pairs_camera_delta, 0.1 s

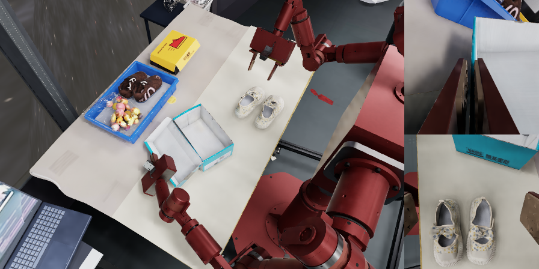R 215 -232 1095, -32 82 48, -80 -50 32, 74. L -188 88 1154, -28 -58 76, 65 -70 -30, 3. Camera 1062, -1 -53 -85

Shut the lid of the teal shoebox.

R: position x=-2 y=-2 z=-1 rotation rx=+0.2 ry=-0.2 rz=+0.2 | L: position x=+0 y=+0 z=+0 rotation rx=-0.1 ry=-0.1 rz=+0.1 grip=-3
